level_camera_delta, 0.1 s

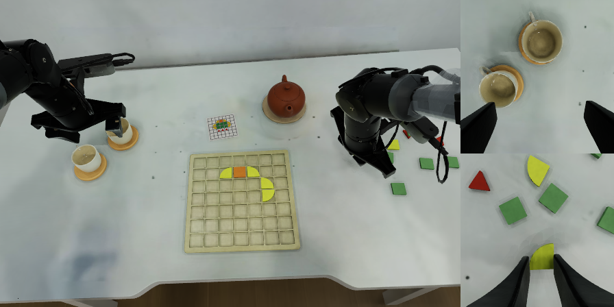R 225 589 357, 23 97 11, 44 0 -90, 24. L -301 510 383, 1 98 17, 100 -3 9, 83. Camera 630, -6 84 53, 100 7 0

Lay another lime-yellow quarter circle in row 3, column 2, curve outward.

R420487487498467508489 L500500500500500500501
